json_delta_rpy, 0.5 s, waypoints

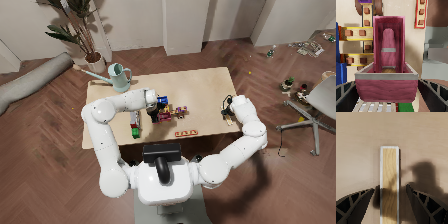R 476 -477 36, 25 4 -97, 18 -98 1, 50. L 428 48 168, 2 -10 -99, -99 -11 -1, 75. Camera -138 -21 1304, 46 -1 -89, -6 -100 -2

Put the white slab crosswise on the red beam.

{"right": {"position": {"x": 0.1, "y": -0.3, "z": -15.3}, "rotation": {"roll": 0.1, "pitch": 0.1, "yaw": 0.1}, "grip": 0.57}, "left": {"position": {"x": 0.7, "y": -0.4, "z": 0.9}, "rotation": {"roll": 0.0, "pitch": -0.1, "yaw": 0.0}}}
